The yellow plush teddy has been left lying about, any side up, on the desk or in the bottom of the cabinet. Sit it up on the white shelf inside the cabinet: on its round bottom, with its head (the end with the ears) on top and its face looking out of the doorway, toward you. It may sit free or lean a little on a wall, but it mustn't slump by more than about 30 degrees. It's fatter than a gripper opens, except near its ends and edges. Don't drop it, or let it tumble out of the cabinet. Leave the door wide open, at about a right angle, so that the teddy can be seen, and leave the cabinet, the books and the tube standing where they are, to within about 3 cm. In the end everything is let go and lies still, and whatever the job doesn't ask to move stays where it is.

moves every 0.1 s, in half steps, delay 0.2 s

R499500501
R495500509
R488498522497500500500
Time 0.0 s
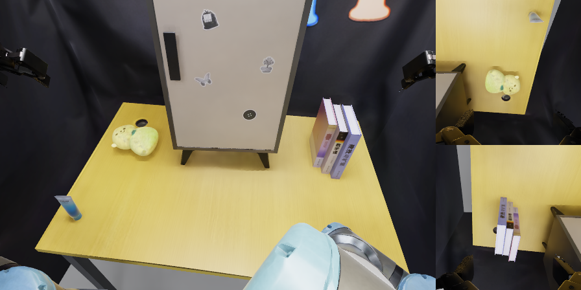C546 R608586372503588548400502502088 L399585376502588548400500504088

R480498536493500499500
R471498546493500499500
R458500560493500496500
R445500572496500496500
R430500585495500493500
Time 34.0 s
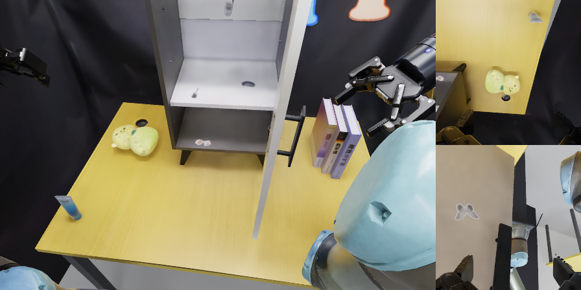C546 R560587346424561478533506406088 L399585376502588548400500504087

R504496501
R506496503
R506496503
R507498501
R506498500
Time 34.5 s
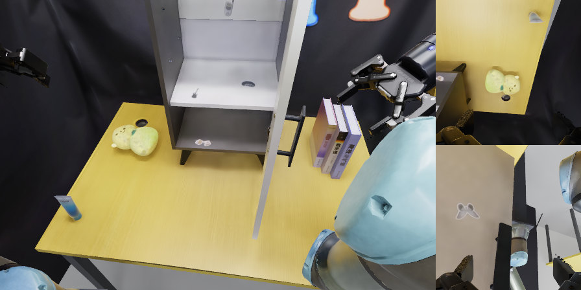C546 R561586346424561478533506406088 L399585376502588548400500504087

R504498501
R504496501
R504496501
R504496501
R504496501
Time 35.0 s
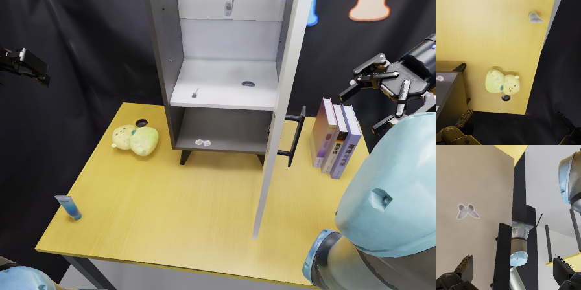C546 R561585346424561478532506406088 L399585376502588548400500504087

R506496503
R506496503
R506496503
R504496501
hold
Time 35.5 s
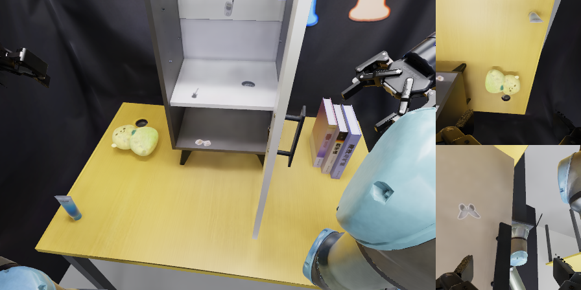C546 R562584347424561478533506406088 L399585376502588548400500504087

hold
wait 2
L532506516498504496500
L617526551494512480500
L738554584484524464500
L693544562486520471500
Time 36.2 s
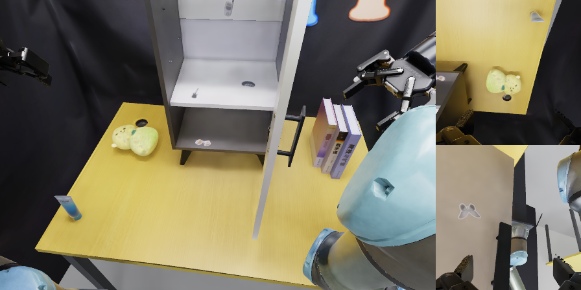C546 R563584347424561478532506406088 L402586378504588547400502506087

L751562544479526467500
L817580510470532459500
L782574504473528464500
L770580455468528470500
L766584419462530473500
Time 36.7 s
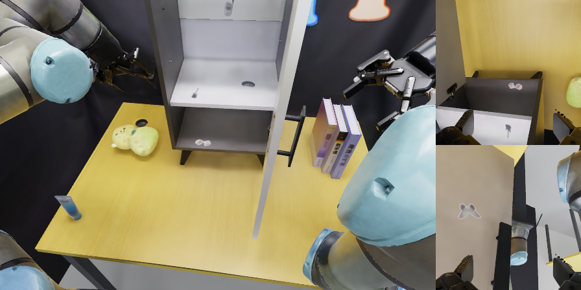C546 R563584347424561478532505406088 L454598390535588531407529522087

L735578423467526477500
L664556423473520486500
L604536441483512492500
L587534450486512495500
L521508486
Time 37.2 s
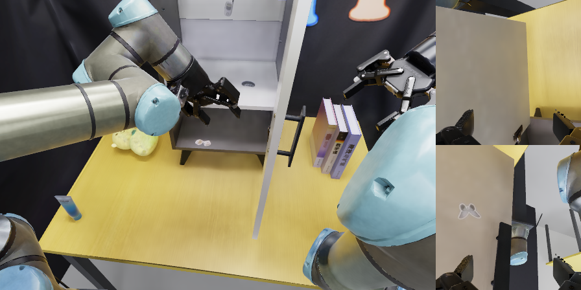C546 R563584347424561478532505406088 L509615375556583499421554529087

hold
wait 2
L511502497499498499500
L524502495
L532502492497496500500
L532500492497496500500
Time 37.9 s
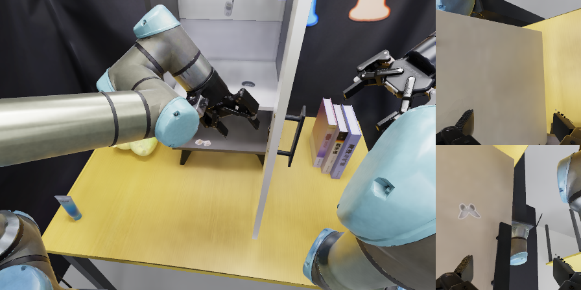C546 R563584347424561478532505406088 L517618371557582494422556529087

L532498492
L532500489494490497500
L531500485489484498500
L526502483486480498500
L522502485487484499500
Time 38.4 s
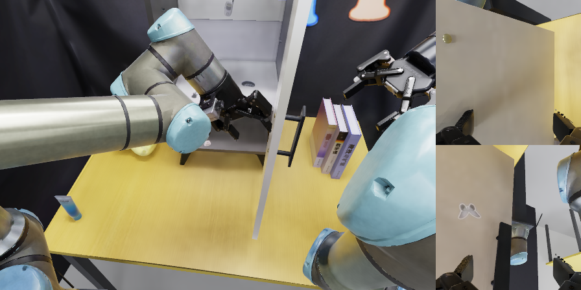C546 R563584347424561478532505406088 L524618368558581494421557523087

L521502486489484498500
L519500488490486499500
L519500488490486499500
L500492494494492500477
L480482498499496499477
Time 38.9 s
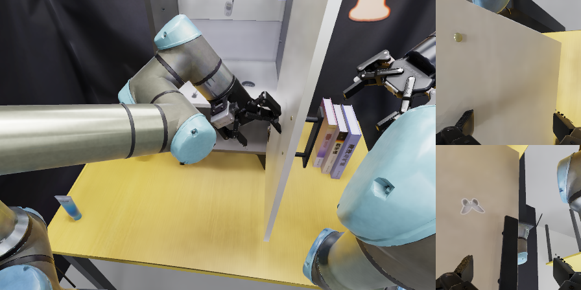C546 R563584347424561478532505406088 L529618365560580494420560507087

L465476503500500500460
L463474501500500500471
L477484501500500500478
L492490500501500499493
L500500500
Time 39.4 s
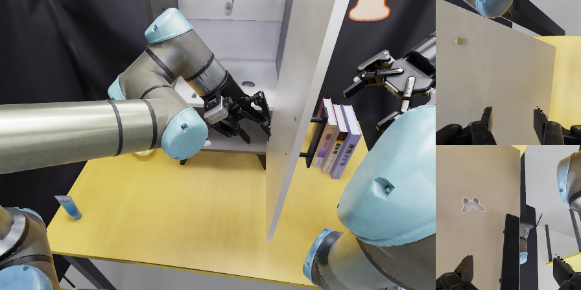C546 R563584347424561478532505406088 L524615365560580494420560504046

hold
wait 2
L490508510496496502500
L466532540489482509500
L428566581478464518500
L386598615466444525500
